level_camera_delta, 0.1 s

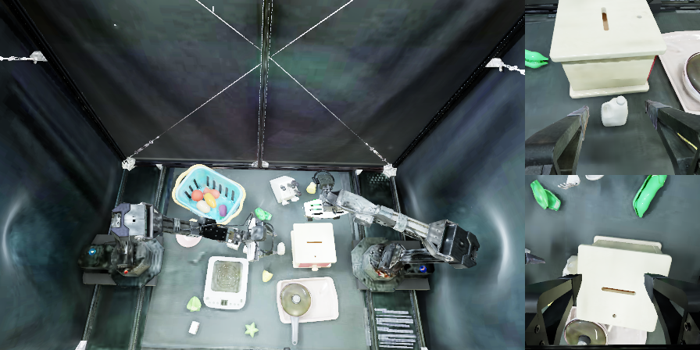R 226 1041 347, -14 98 11, 98 13 12, 60. L 73 1150 278, 88 47 -4, -3 -3 -100, 59. Camera 1261, 3 90 44, 100 -3 0

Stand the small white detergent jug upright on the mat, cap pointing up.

R500500500 L498487499500500498501
